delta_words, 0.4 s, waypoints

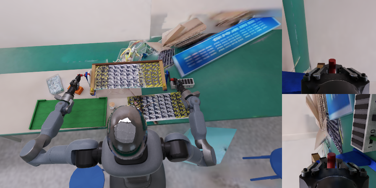R 271 1082 720, -31 33 89, 2 94 -34, 22. L -500 1032 727, 25 0 97, 0 -100 0, 18. Camera 1245, 0 88 47, 100 0 0

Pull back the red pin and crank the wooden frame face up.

R left 1 up 3 tipaway 0 close 21 L right 0 tipaway 0 close 18
